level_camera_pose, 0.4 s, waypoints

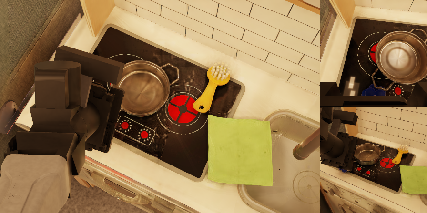R -108 747 226, 19 80 56, 95 0 -31, 39. Camera 766, 0 94 33, 100 0 0
R473687306519580556595500469039

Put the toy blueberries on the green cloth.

R478675301520580556594500466020
